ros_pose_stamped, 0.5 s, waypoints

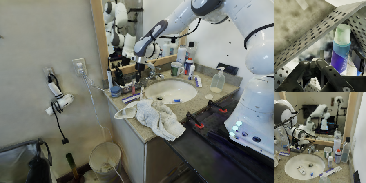R 672 126 20, -5 27 -96, -79 58 20, 52. Camera -99 616 512, 72 -46 -52, -55 -84 -1
pose: {position: {x: 0.6724, y: 0.1261, z: 0.0199}, orientation: {x: -0.441, y: 0.887, z: 0.134, w: 0.036}}
gripper: {position: 0.0525}

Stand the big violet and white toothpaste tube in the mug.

pose: {position: {x: 0.6703, y: 0.1266, z: 0.0210}, orientation: {x: -0.442, y: 0.886, z: 0.138, w: 0.036}}
gripper: {position: 0.0074}
